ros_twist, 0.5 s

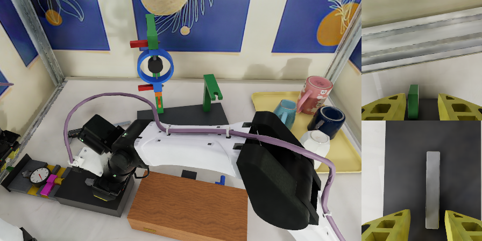R 203 205 69, 8 48 -87, 99 -16 0, 31. L 273 524 56, 8 27 -96, 99 -17 4, 29. Camera -81 -9 606, 70 4 -71, 5 -100 -1

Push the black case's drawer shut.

right_twist: {linear: {x: 0.000, y: 0.000, z: -0.001}, angular: {x: 0.00, y: 0.00, z: 0.00}}
right_gripper: {position: 0.030}
left_twist: {linear: {x: 0.001, y: 0.002, z: 0.000}, angular: {x: 0.00, y: 0.00, z: -0.01}}
left_gripper: {position: 0.028}
